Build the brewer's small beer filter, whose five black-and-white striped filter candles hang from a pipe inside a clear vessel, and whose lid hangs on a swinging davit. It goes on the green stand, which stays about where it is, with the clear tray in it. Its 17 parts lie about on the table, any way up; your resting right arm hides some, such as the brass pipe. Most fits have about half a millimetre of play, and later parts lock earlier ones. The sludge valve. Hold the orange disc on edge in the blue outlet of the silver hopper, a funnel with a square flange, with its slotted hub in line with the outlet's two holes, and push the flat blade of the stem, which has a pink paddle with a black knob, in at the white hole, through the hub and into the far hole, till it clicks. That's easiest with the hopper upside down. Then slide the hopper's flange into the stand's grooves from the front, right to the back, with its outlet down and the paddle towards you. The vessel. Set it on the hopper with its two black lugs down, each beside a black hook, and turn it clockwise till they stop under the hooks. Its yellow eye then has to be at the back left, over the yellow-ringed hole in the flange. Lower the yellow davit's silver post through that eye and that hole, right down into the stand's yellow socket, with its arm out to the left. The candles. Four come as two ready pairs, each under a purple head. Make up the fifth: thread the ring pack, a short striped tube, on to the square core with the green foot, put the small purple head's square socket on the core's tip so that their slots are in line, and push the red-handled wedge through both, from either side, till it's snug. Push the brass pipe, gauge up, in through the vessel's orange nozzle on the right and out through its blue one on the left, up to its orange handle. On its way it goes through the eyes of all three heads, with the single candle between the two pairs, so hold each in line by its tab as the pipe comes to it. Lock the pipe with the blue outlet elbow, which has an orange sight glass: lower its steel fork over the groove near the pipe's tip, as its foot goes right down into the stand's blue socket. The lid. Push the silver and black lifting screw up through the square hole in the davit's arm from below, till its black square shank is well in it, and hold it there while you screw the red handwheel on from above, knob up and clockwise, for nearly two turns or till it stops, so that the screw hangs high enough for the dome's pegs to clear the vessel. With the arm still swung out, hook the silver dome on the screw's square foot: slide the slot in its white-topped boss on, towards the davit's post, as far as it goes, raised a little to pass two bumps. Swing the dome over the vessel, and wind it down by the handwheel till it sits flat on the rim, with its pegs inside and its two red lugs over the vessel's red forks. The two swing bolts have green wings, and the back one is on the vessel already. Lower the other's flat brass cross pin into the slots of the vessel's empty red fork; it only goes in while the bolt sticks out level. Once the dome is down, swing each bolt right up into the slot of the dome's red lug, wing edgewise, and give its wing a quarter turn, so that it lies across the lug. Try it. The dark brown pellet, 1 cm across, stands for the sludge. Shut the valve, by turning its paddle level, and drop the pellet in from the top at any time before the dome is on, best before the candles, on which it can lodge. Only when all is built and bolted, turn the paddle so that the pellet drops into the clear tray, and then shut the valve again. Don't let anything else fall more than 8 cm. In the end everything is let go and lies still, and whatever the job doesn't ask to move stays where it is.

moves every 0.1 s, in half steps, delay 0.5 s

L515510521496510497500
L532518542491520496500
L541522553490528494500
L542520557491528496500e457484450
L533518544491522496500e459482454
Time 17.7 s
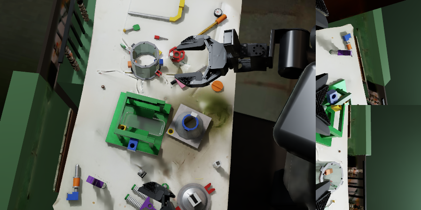C573 R506730353405529508509501600082e652702332 L478728251427557537542496590082e585717194

L535522543490524494500
L537522551491526496500
L534518545492522497500
L534518545491522496494e444494488
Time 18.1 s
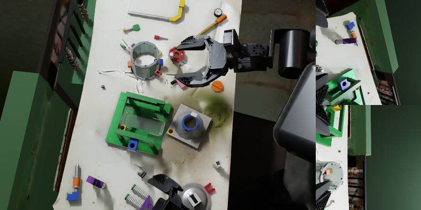C573 R506730353405529508509501600082e652702332 L484731259434562544555499584082e581716190

L537520551490526494494e432494494
L531518543491524496495
L532518545492522497495
L539522550491526496500
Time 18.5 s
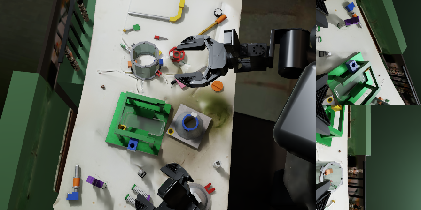C573 R506730353405529508509501600082e652702332 L491735267444566549567501574082e574715185

L533516544491522496500e443498516
L533516546491522496500e433492514
L537522551490526494500
L533518544491524496500
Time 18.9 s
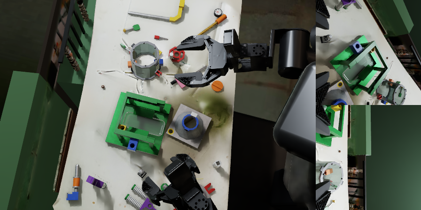C573 R506730353405529508509501600082e652702332 L499739278456572554579503561077e561714185

L533516546492524497500e438486523
L537520551491526496500
L532518542491522496500
L531516543494520496495
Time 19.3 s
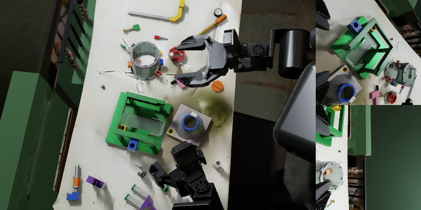C573 R506730353405529508509501600082e652702332 L506744287468577555588504547075e550714190

L532518540492520497495e449482533
L527514536492518497500e449480533
L521510528494516496500
L516508523496512497500
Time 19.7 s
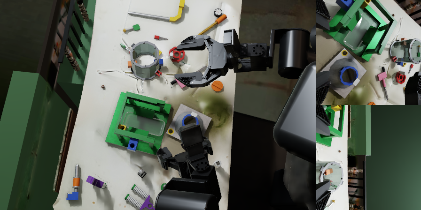C573 R506730353405529508509501600082e652702332 L514748296480581554595503531075e538712196

L513508520497510499500
L511506517497508499500e463474507
L508504512497506499500e460468500
L502508504496506500500
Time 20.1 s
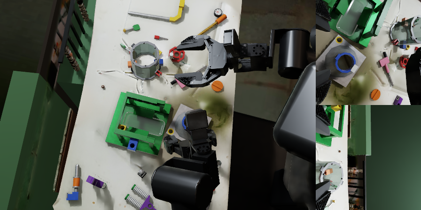C573 R506730353405529508509501600082e652702332 L520751304489585552598501518071e529709202

L505506506497506499500
L505504511498504501500
L508504512498504501500e469472505
L506502508e462464497
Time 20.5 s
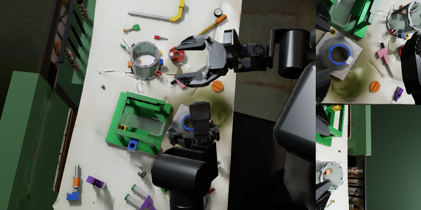C573 R506730353405529508509501600082e652702332 L523752308494585552599500511070e524707206

L495504496
L495504496
hold
hold
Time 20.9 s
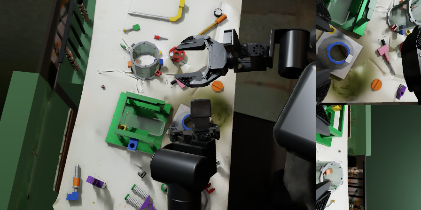C573 R506730353405529508509501600082e652702332 L525753310497586550600500508070e521704207

hold
L496520506
L498534514
L503536514e491492505
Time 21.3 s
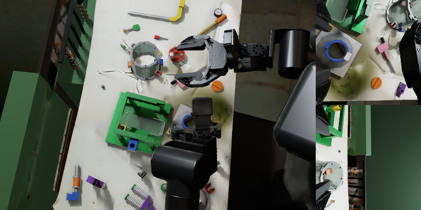C573 R506730353405529508509501600082e652702332 L525754310497587550600500507070e517701207

L505528513e486486503
L497518504
L499516503500500500493
L499514507500500500493
L500516504497500499494
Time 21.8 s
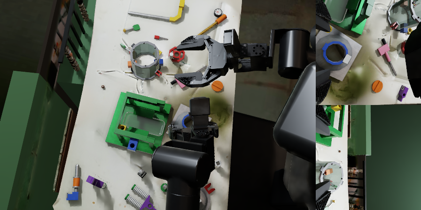C573 R506730353405529508509501600082e652702332 L524757312496587550600500507070e517701207

L504512507e492492506
L502510508e491490505
L501510506
L502510508
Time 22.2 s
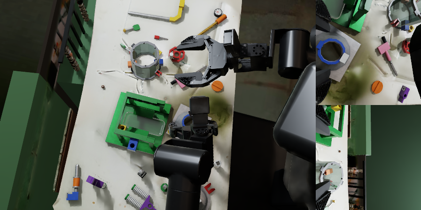C573 R506730353405529508509501600082e652702332 L524762314497586550600500507068e516699208

L501506506
L502502504
hold
hold
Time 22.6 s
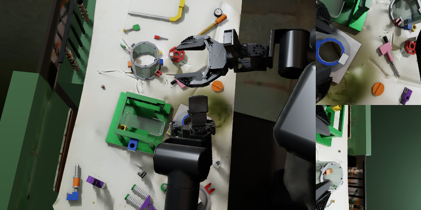C573 R506730353405529508509501600082e652702332 L524764315497587549600500507064e515699209

L501498502502500499471
L501498502502500499471
L502500499501500502477
L499502498501500502484
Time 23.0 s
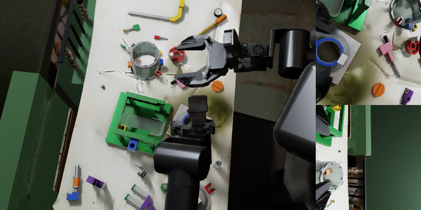C573 R506730353405529508509501600082e652702332 L524766315497587549600499507064e515699210

L499502498500500500484
L499500498498500501484
hold
hold
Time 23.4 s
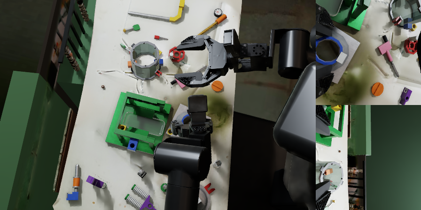C573 R506730353405529508509501600082e652702332 L524765316498587550600499507052e515699209

hold
hold
R507500483492496497495 L499470498502502499490
R514500466482492496495 L498440496
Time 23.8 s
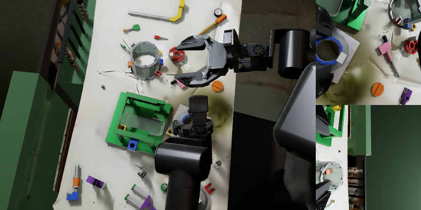C573 R506730353405529508509501600082e652702332 L524765316497587550600500507052e515699209

R514498475487494497495e516480537 L495444503
R516498474487492497489e519474551 L493446495510510502490
R519500459480488497491 L494438483515518503490
R520500461479490495493 L481436480516516505490
R521500462479490495490e515476535 L481436480516516505490
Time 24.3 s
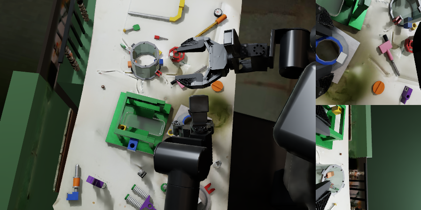C573 R507731350405531504506506600081e652702333 L525762315498587549600499506052e514698209

R523498457478488496492e516472546 L483432475519520506490
R520502465484490495494 L482444478516516505490
R519500463482490496490 L482448473517512507490
R522496455478488496491 L485440470522514507490
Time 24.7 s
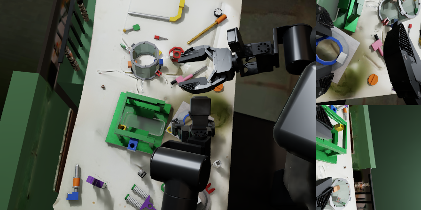C573 R511730343406533494500519598071e656698339 L524751313502583555600500497052e511692203

R519500463482490496493e507482528 L485450470519512506490
R521500458479488495490e506480533 L483456466524502508490
R527504443471486492492 L481456458530496507490
R532504439470484490486 L484476452530486505490
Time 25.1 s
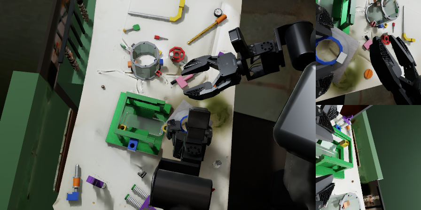C573 R515730334408534481494534594062e658694344 L521739308507576564599503485052e511683189

R530504444471486492490 L486490460527480504490
R518504469484492495493 L503500474513488500490
R517506471487492496490 L501502479511490499490
R518502464483490497491 L497496486516488501490
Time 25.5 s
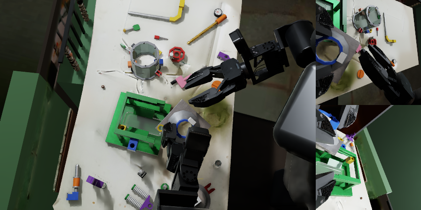C573 R519729324411532468487550586052e659691347 L517728302507564576598511481052e519675173

R517504467484492495493 L496504479512486501490
R513504473487494496500e498496514 L499502485509490500490
R511502478489494496494e498496514 L501498488509494500490
R511502481492494497494 L499500489507494501490
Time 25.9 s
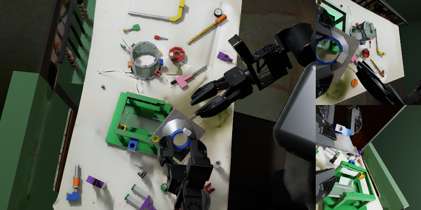C573 R523729315416529455482564575040e660690348 L514725295496551586599516494052e532669159

R508502485493496499500 L500502491505494502490
R506502486493498499500 L500498496505496502490
R504500487492498497500 L500498496506496499490
R504498487492496497500 L499498494506494499490
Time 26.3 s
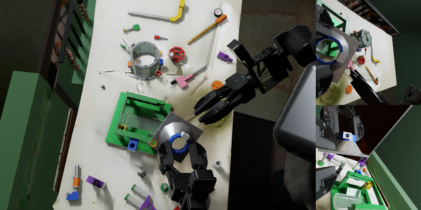C573 R526729309419526448480571567032e660689349 L513725292489545589598517503052e536667156

R505500488495496498500 L501498493504496500490
R504502494 L503498496
R503502496
L501496502
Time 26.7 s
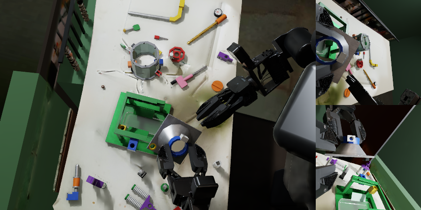C573 R528729306421524444479576562027e659689350 L512725291485540590598518509052e538666155

L501496502
L503496501
L503494501
L503494501
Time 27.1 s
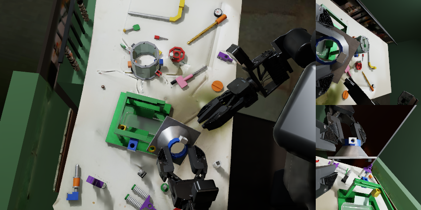C573 R528729304422523442479578559027e659690350 L511726289483538591598517512052e539665154

L504494503
L504494503
L504494503
L504494503
L504494503
L504494503
L503496501
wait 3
R488502490
R478504484
R477502485
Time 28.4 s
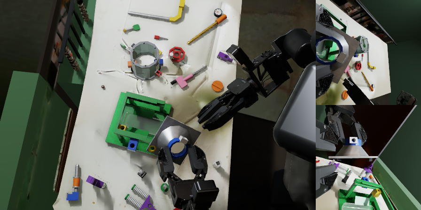C573 R529729304422523442479578559027e659690350 L512725289483538591598517512052e539665154

R480502488503502501500
R486502494
R487498493500500500493
R487500493500500500493
R487502491500502500495
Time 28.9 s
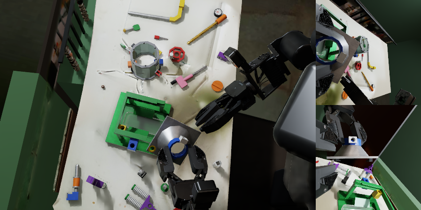C573 R526730302422523442479578559027e657692350 L512725289483538591598517512052e540665154

R486504494
R488502495
R493500499
hold
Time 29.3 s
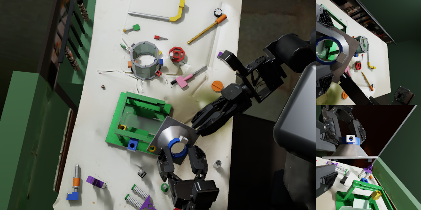C573 R524730300422524442480577560024e655695349 L512725289483538591598517512052e540665154

hold
hold
R498500501501500502479
R498500501501500502479
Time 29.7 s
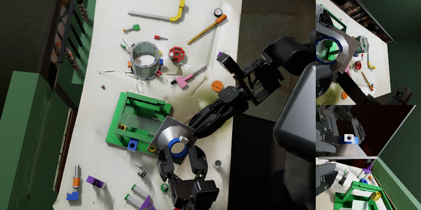C573 R522731298422524443480578560021e654698348 L512725289483538591598517512052e540665154

R497498499500500500487
hold
hold
hold
hold
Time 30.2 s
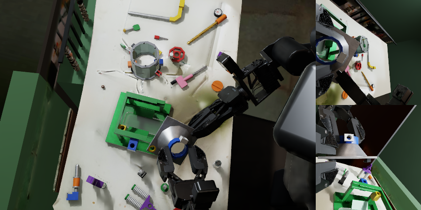C573 R522731299421524443480577560014e653698348 L512725289483538591598517512052e540665154

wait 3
L501498502500500500514
L501498502500500500514
L501500502500500500512
L497504499500498500506
L496504497
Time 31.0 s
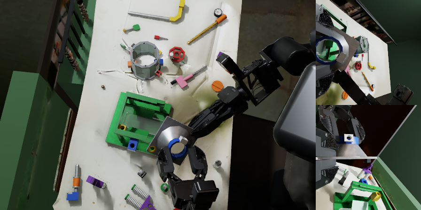C573 R522731298422524443480577560005e653698348 L511725289482538591598517512052e540665154

L496506497
L496506497
L495506496
L495506496
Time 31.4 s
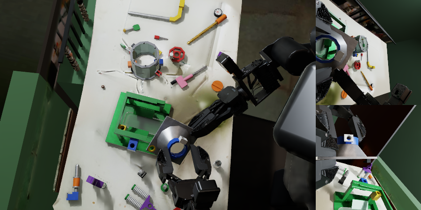C573 R521731299422525443480577561005e653698348 L512724290483537591598517511063e540665154

L495506496
L495506496
L495506496
L495506496
L496504497
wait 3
R500504509 L502496486
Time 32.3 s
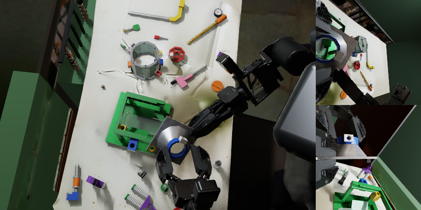C573 R521731298422524443480577560005e653698348 L512724290482537591598517512065e540665154

R498508519 L504490473
R519510533511500504496 L509486460
R541508542520500508496 L511482452
R559506542522498509496 L495502473487506497500
R563506540525498510496 L479522499478512496500
R553504534522500507496 L471512515483512497500
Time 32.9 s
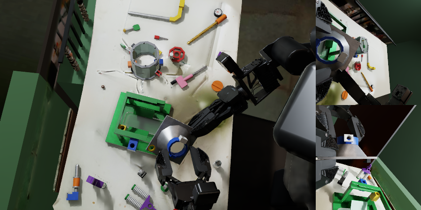C573 R521731299421524443479577560005e654697348 L512724288482537591598517512065e541663153

R555504533522500507496 L468518521481512498500
R560504539527500509496 L464528525476514497500
R549506531521500505496 L468516525483512497500
R547504530522500507496 L463518528480512497500
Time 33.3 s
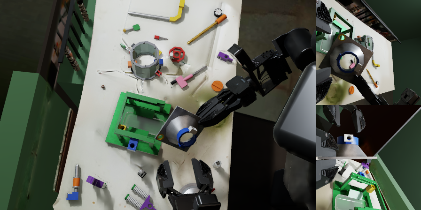C573 R527731307420525445475568568005e659689350 L513724280484542589598516510065e545656151

R551504539530500511496 L459536530470516495500
R550510537532500511496 L452532538470518495500
R543510532533500512496 L450532539470518495500
R531508527533500512496 L455532534473516496500
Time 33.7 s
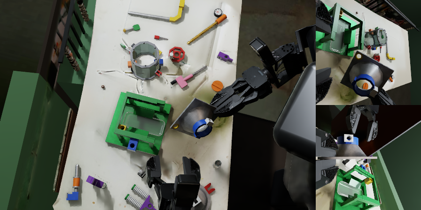C573 R538732315418528450469552580005e668674348 L507730283495557582599513498065e537663155

R524508521530500511496e504478498 L464528530476516497500e442520585
R512506519531500513496e502486508 L480516517486508498500e471512549
R509506509533500512496 L492500511
R506504508531500513496
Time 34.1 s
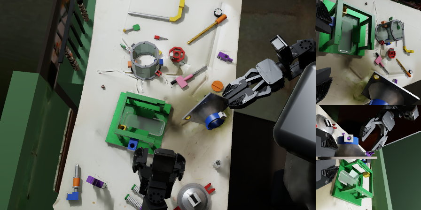C573 R548731322415531456464528589005e672663343 L499739289508574567598505483065e521673169

R505504509531500513496e501500502
R502504513532500515496e499500512
R504502507532498515496
R503504510531500513496
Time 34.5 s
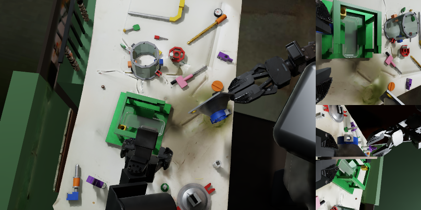C573 R551732326412531463462501592005e673659340 L493744293515582555597500475065e511676183

R500502513532502515496e499504503
R501500515532502515496e498502514
R502502508531498513496
R503502510532500515496
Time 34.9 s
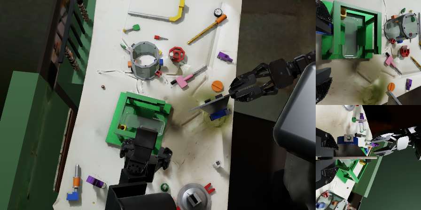C573 R552732328410530469462477590005e673659339 L493743293514582555597500475065e511676183

R501500515533500517496e499506503
R498500514532500515496e499504516
R496502509532500515496
R487504502532500515496
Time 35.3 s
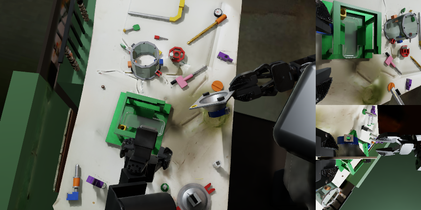C573 R552732330407527476466452581005e673660338 L493743293514582555597500475065e511676183

R479506497532500515496e495524503
R467508488531502518496e491532513
R458508474531500518496
R447510466529500517496
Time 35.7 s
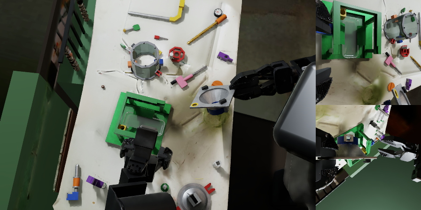C573 R552732331404521481472427563005e673663337 L493743293515582555597500475065e511676183

R441514467528500515496e479562497
R460508478517500512496e484540526
R461508473514500511496
R452518464522500511496
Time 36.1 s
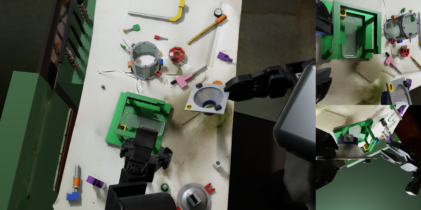C573 R547735330402514485480411541005e671668336 L493743293515582555597500475065e511676183

R451512466519500511496e471554506
R453512470517500512496e471550522
R458514465517498512496
R462512470513498509496
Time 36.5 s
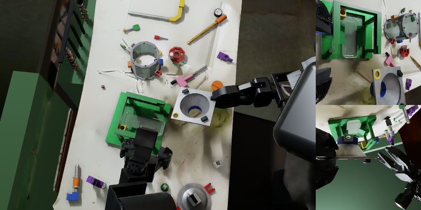C573 R537737324401508487489404524005e668679335 L493743293515582555597500475065e511676183

R471510479513500507496e475534513
R483506488507500505496e482520527
R494512488
R496516493
